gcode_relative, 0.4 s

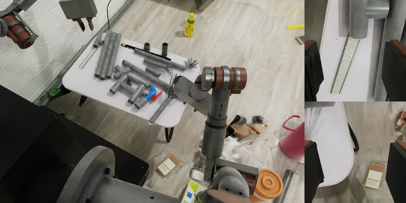R 413 -260 380, 27 10 -96, -13 -98 -14, 40. L 584 368 354, -8 -23 -97, 39 -90 18, 37. Camera -10 -325 1080, 45 25 -86, 48 -88 0

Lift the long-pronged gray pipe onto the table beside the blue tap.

M2
